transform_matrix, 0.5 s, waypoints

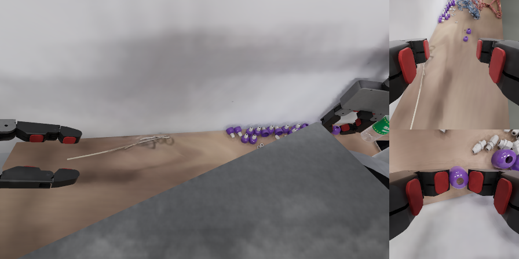R 278 -831 33, 2 -1 -100, 61 79 0, 9. L 471 189 309, -13 -78 -61, -98 19 -4, 106. Base. Head -25 55. Camera 126 -28 778, 50 -22 -84, -42 -91 -1
right matrix: -0.789 0.615 0.017 0.278 0.615 0.789 -0.011 -0.831 -0.020 0.001 -1.000 0.033; gripper: 0.009
left matrix: -0.148 -0.980 -0.129 0.471 -0.596 0.193 -0.780 0.189 0.789 -0.039 -0.613 0.309; gripper: 0.106
base: 0.000 0.000 0.000
head: -0.436 0.960

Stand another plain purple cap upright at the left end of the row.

right matrix: -0.853 0.503 0.137 0.322 0.517 0.850 0.097 -0.720 -0.068 0.154 -0.986 0.118; gripper: 0.000
head: -0.434 0.957
